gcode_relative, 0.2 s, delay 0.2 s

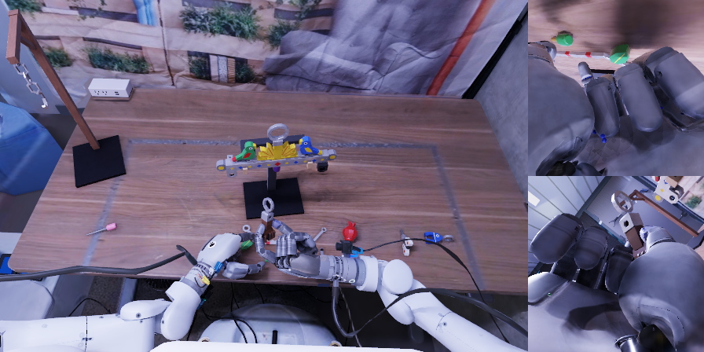R 378 24 206, 75 57 33, 66 -67 -33, 15, tips -46 -153 236, -44 -175 237, -19 -135 143, 4 -133 146, 21 -137 140. L 374 41 36, 11 -58 -81, 98 20 -1, 33, tips -81 145 216, -81 188 217, -35 141 113, -14 141 110, 7 145 107. Camera 30 10 881, 58 4 -81, 6 -100 0

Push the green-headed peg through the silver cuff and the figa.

T1 G91 G1 X0.0 Y0.0 Z0.0 A0.0 B0.0 C0.0 S0.0
T2 G91 G1 X2.1 Y-6.5 Z-11.2 A1.4 B-0.5 C2.5 S29.9
